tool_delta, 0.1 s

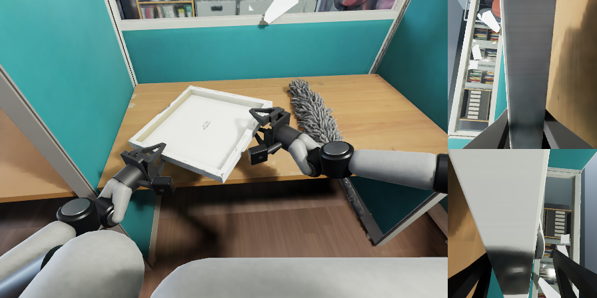R 81 380 475, -68 7 73, -12 -99 -1, 59. L -162 417 401, 52 1 85, 9 99 -6, 22. Base. Camera 544, 0 72 69, 100 0 0

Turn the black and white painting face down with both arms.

R500501499500500500501 L500500500500500500478 B500500500
